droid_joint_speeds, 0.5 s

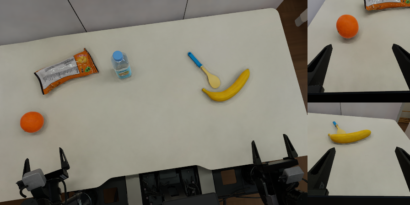R joints 0 2 0 0 2 -4, 121 -323 108, 100 6 0, 6 -100 7, 98. L joints 20 39 -11 -6 -6 10, 175 380 124, 91 23 -35, 20 -97 -11, 98. Camera 152 45 840, 20 -3 -98, -14 -99 0

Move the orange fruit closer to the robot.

[0.00, 0.00, 0.00, 0.00, 0.00, 0.00, 0.00, 0.28, 1.24, -1.26, 1.00, -0.29, 0.55, 0.00]
